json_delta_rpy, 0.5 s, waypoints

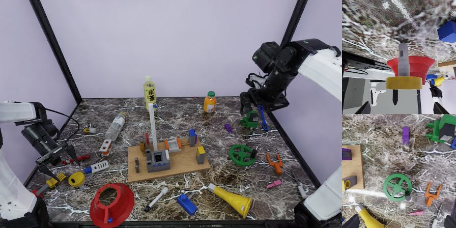R 308 -302 252, 27 4 -96, 14 -99 -1, 96. L 171 364 99, -42 -58 -70, 81 -58 -1, 73. Camera -171 -6 653, 76 1 -65, 0 -100 -1

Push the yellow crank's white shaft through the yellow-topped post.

{"left": {"position": {"x": -10.3, "y": -19.5, "z": -25.8}, "rotation": {"roll": 0.1, "pitch": -0.7, "yaw": 0.8}, "grip": 0.75}}
